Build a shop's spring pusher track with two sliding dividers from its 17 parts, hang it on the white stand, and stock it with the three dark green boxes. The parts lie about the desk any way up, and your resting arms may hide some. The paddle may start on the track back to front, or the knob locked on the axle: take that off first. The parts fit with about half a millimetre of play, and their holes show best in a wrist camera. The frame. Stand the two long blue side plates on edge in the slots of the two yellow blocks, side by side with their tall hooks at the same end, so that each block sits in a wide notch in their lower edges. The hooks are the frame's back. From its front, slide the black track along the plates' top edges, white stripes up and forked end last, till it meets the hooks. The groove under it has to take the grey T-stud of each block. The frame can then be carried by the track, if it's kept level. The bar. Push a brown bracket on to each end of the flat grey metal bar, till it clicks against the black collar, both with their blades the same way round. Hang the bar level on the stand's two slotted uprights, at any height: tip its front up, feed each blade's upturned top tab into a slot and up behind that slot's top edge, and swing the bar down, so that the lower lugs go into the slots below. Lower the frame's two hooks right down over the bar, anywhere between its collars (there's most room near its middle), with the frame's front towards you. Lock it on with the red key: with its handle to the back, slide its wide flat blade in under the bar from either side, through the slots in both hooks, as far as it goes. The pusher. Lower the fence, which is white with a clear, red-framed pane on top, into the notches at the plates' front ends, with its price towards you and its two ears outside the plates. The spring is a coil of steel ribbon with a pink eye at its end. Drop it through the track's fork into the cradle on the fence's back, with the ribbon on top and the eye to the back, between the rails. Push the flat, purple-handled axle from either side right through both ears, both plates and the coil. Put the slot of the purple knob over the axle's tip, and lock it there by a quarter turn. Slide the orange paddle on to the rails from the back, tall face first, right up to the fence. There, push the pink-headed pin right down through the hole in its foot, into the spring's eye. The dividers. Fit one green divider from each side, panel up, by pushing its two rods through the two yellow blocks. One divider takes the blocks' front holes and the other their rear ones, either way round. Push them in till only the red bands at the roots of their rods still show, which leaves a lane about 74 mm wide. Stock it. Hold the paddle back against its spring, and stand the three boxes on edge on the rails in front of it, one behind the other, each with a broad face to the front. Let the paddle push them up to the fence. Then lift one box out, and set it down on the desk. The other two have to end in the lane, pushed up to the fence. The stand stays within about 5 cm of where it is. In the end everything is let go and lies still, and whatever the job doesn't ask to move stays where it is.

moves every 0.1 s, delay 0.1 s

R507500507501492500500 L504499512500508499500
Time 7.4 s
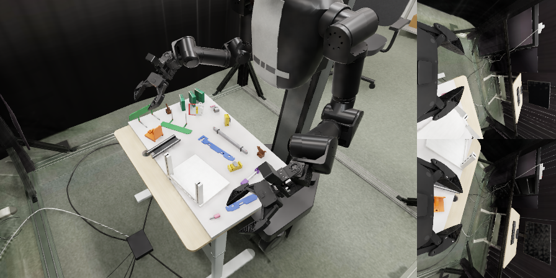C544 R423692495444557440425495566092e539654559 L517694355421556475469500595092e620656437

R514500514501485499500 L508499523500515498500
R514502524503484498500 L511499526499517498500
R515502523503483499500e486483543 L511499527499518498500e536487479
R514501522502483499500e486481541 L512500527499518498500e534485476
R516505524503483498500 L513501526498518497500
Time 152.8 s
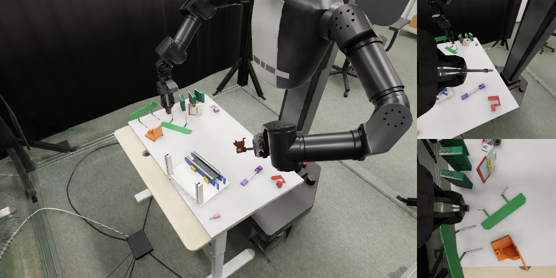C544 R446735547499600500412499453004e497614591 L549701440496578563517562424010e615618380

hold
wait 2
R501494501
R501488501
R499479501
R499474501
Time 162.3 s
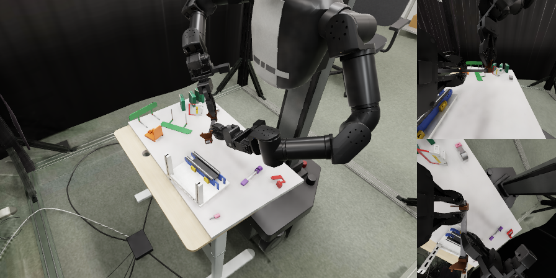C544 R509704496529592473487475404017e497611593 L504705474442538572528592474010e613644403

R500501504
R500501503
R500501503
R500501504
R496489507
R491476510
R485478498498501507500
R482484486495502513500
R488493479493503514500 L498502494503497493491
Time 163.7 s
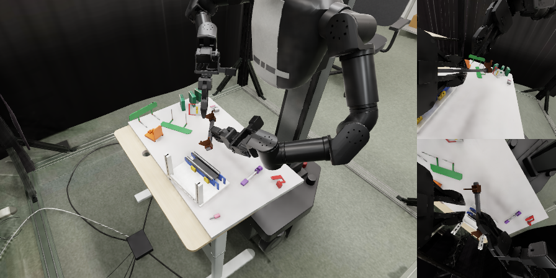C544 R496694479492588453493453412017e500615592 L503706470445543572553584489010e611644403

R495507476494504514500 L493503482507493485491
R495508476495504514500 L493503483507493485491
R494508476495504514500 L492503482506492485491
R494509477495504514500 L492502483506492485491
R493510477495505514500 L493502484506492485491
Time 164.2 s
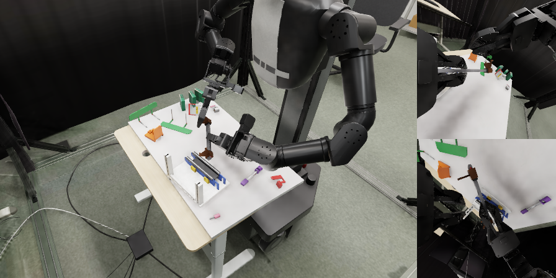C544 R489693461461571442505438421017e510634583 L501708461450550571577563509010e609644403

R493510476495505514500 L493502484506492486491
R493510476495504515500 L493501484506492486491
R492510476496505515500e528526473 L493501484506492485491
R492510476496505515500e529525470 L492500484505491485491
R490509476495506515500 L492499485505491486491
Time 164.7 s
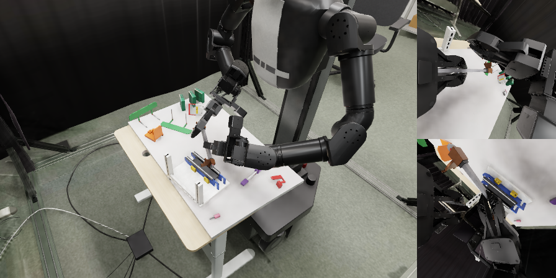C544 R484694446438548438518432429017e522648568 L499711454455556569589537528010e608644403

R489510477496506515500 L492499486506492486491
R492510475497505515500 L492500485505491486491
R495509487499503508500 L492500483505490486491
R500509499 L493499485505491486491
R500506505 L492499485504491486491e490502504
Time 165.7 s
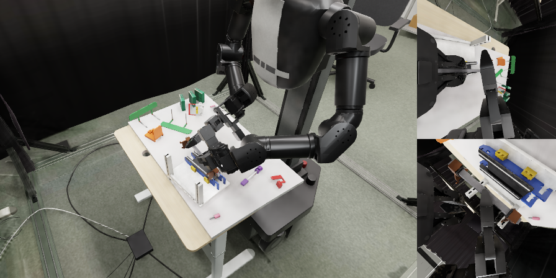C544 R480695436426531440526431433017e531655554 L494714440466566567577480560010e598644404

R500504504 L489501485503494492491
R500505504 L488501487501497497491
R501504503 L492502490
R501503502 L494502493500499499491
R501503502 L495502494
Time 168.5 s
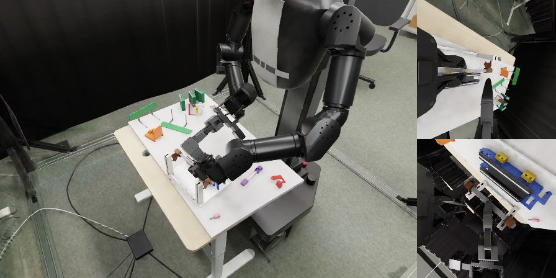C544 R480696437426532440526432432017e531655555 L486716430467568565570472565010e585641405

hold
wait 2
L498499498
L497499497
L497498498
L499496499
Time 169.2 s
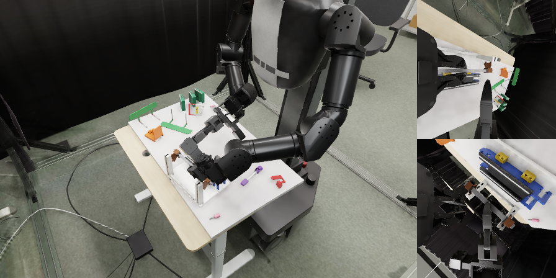C544 R480696437426532440526432432017e531655555 L485716429467568565570472565010e585641405

L500496499499500501491
L499496499498500502491
L499499499496500504491
L499501499494500506491
L499502499494500507491
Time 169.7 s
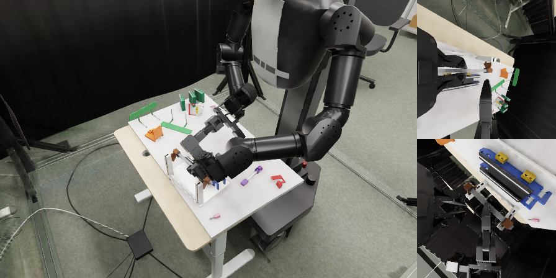C544 R480696437426532440526432432017e531655555 L484715429465570562572478566010e587641404

L500502499494500507491
L500502499494499507491
L499502499494500507491
L499503499494500507491
L499503498494500507491
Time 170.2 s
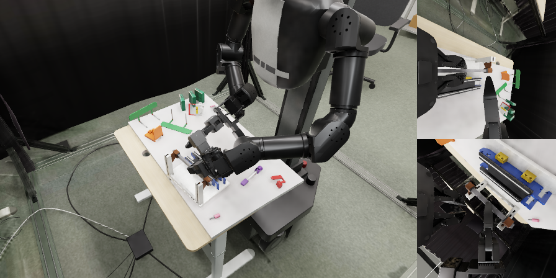C544 R480696437426532440526432432017e531655555 L484716428455571553573496568010e594644404

L500502499497500504491
hold
hold
hold
L500500499499500500514
L500500499499500500514
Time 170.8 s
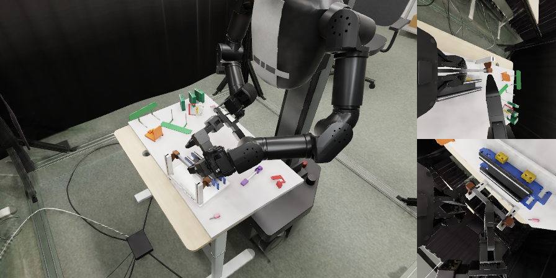C544 R480696437426532440526432432017e531655555 L484717428452571551574500568011e596644405

L500500499500500500511
L501501499500499500505
L501501499
L501501499
L501502498
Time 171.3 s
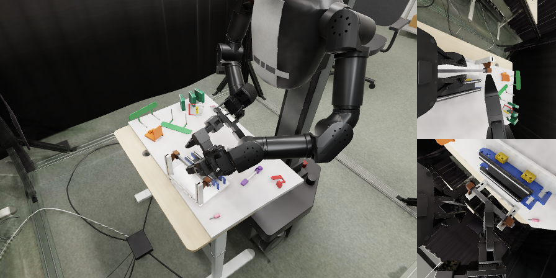C544 R480696437426532440526432432017e529654555 L483716428452571551573501568022e597644405

R503503499507496501500 L501502498
R505506499514492502500 L501501498
R503502497515490503500 L507492492
R503501496515490504500 L513484486
R504502497515490503500 L519480481
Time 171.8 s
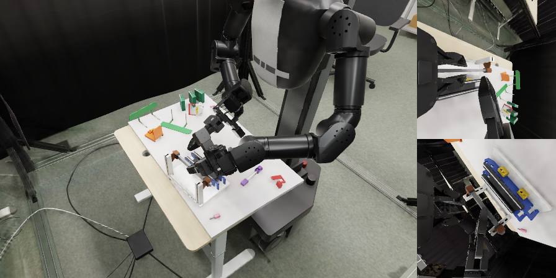C544 R482700437433544440537450422017e522652558 L486713426451571551573501568022e600643403

R505503497515489503500 L522480481499499499500
R503501497513490503500 L528487482498499497500
R502500497511491503500 L533493484497498496500
R502499496509493502500 L533497486497498496500
R502500497509493502500 L533498487497498496500
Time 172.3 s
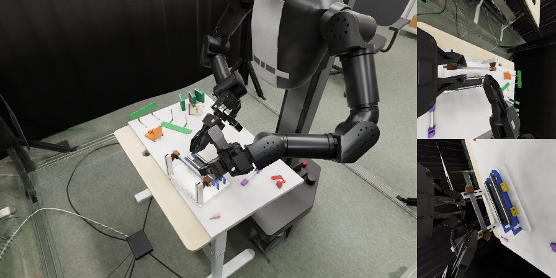C544 R485703437441555441551469420017e513648558 L498707418453574548572501569022e611639397

R503501497509491502500 L534498486496497496500
R502501498509491502500 L533498486496497496500
R501501497509492502500 L533498487497498495500
R502501497509491502500 L534498485497497495500
R502501497508491502500 L533498485497497496500
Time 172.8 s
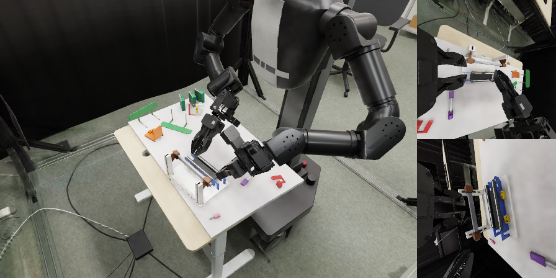C544 R487706436449565444565486425017e505645555 L516705411457581541569500573022e625632393

R501501497508491502500 L534498486496498496500
R502501497508491502500 L535498486496498495500e525485498
R501500498508491502500 L533498486497497495500e524485499
R502501498508490501500 L533498486497497496500
R501501497508490502500 L535498485496497496500
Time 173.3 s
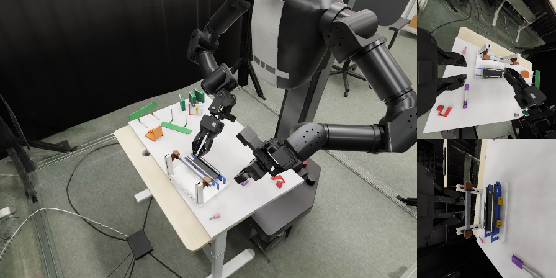C544 R490708436458573446577498437017e498641551 L532703404461585534565499576022e637623391

R500502497507490502500 L534498486496498495500
R502502497507490501500 L534498486496498495500
R502502497507489501500 L535498485496497496500
R502501496507490501500 L535499486497497496500
R503503497508488502500 L521499492498499497500
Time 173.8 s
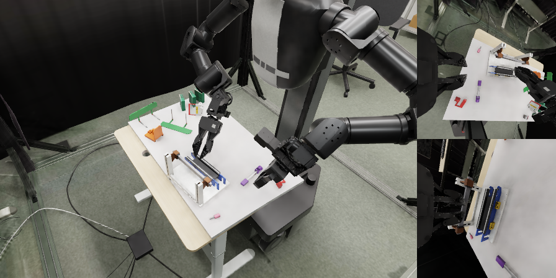C544 R491711436466580450588507452017e492637545 L549702398466590527562500579022e646612389

R504504496509484501500 L507500496
R503505496509483501500
R501503495509484502500
R504504496509483501500
R504504496508483500500
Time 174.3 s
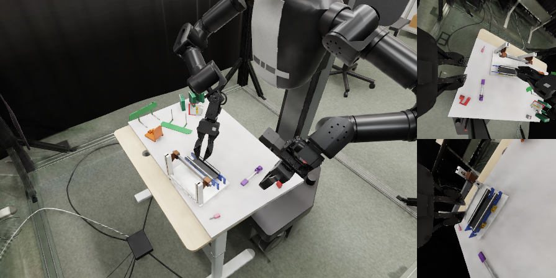C544 R494715435479587456597513479017e487631536 L550702397466590527562500579022e648609388

R501504497507483501540
R502504497507482500540
R503505497507482500539
R502505497506482500521
R503505498506481500509
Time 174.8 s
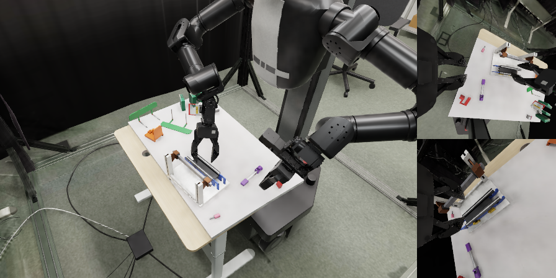C544 R498718434496593464598510517063e482622525 L550702397467590526562500579022e648609388

R501505499506481500500
R502505498505481499500
R502506498504482499500
R499503499502490501500
R499503499502491500500
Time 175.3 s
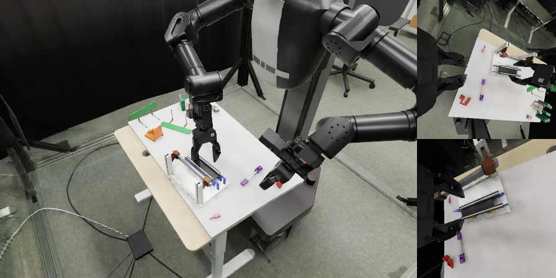C544 R500721434508596472589506544065e480614517 L550702397467590526562500579022e648609388

R503504499503486498500
R501503499502488500500
R500503499502488500500
R503504498503486498500
R500504498502489499500
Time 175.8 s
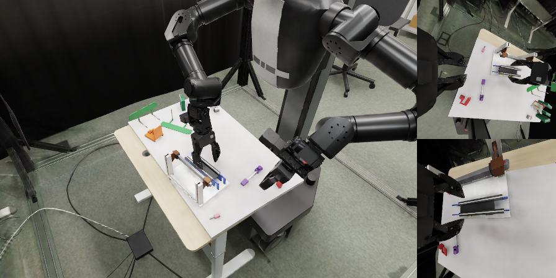C544 R503724434518596480576499565065e480610512 L550702397467590526562500579022e648609388

R498502499501495500500
hold
R499499498
R500498498
R500498498
R500499498
R500499498
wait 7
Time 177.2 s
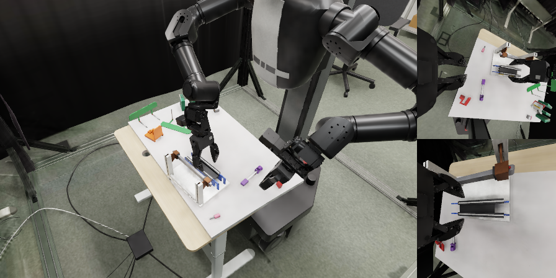C544 R502724434519596482573498568065e480609509 L550702397467590526562500579022e648609388

R501507499
R502515498
R504518500
R504516500
R504513499
R504513499
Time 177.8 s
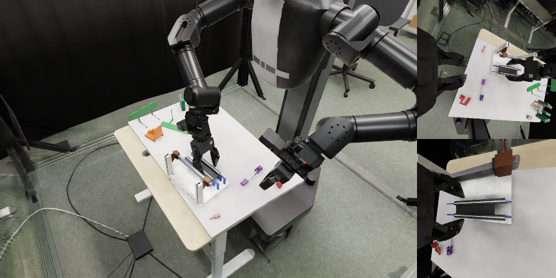C544 R503731432519596481573499568065e483613508 L550702397467590526562500579022e648609388

R503508501500500500460
R502504502500500500460e502507503
R501501501500500500460e501506503
R501501502500500500460
R501501502500500500460
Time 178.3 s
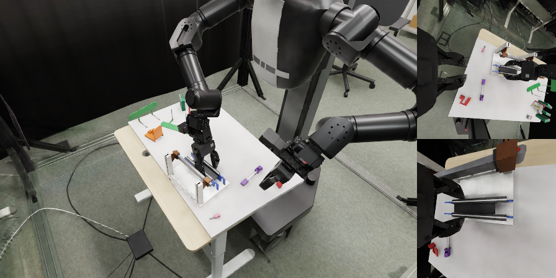C544 R504733432519596481572499569056e484615507 L550702397467590526562500579022e648609388

R501501501501500500460
R501495501
R500489501
R500479500
R498472498
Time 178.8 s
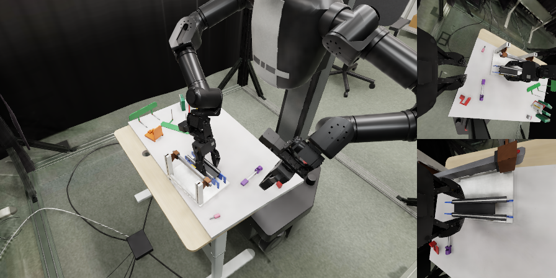C544 R504729433519597483572498569056e483614508 L550702397467590526562500579022e648609388

R499481497
R499493497e498500504
hold
hold
hold
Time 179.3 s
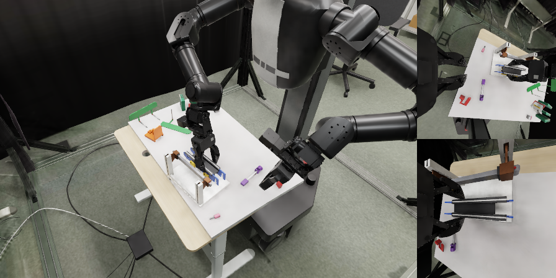C544 R504725433518597482572499569056e481611509 L550702397467590526562500579022e648609388

hold
hold
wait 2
R499485501500508500490
R498470502500516500490
R500461497498518499490
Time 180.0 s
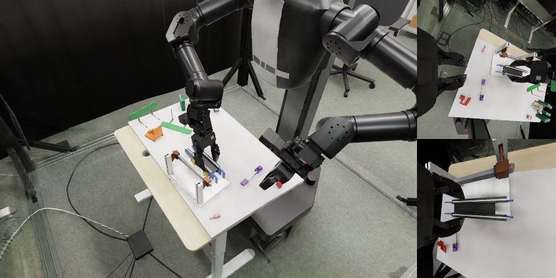C544 R503719434516597482580498560056e481612511 L550702397467590526562500579022e648609388

R501461496498517499490
R501465498499517499490
R500468498499518500490
R501477498499518499490
R502486497499518498490e505512504
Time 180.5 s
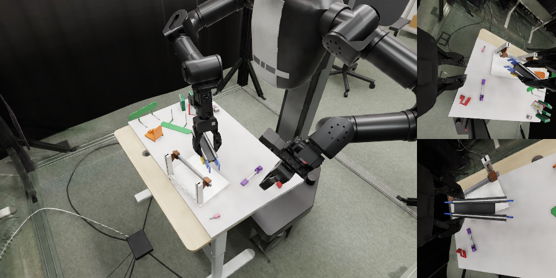C544 R502703434508597476595500531056e480614516 L550702397467590526562500579022e648609388

R501495499499518499490e505510503
R498498499500518500490
R500500500500518499490
R502501500500518499490
R502501500500519499490e500504507
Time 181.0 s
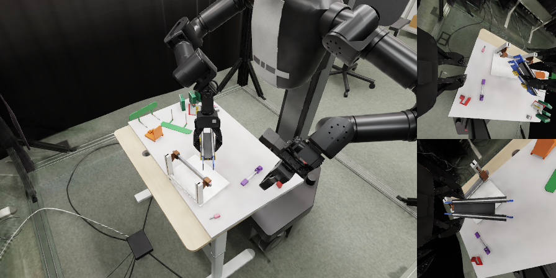C544 R501701435499597475600500498056e483621519 L550702397467590526562500579022e648609388

R501502501500518499490e498502508
R496502504501517501490
R499502503501518500490
R503501503500518499490
R502500502500518499490
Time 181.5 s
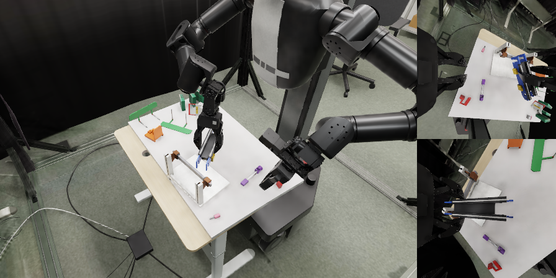C544 R501701435491597476593500464056e485626523 L550702397467590526562500579022e648609388

R501501502500517499490
R501501501500517499490
R500501502500518499490
R498501501500518499490
R497504500500512499490
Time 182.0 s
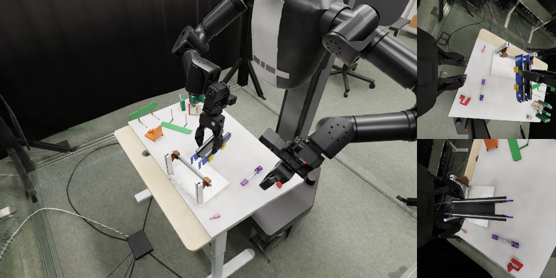C544 R499701436485597480578499438056e489631526 L550702397467590526562500579022e648609388

R496506498500506500490
R495506498500504500490
R496505498500503500490
R496505498500503500490e497496498
R496505498500504499490e497496498
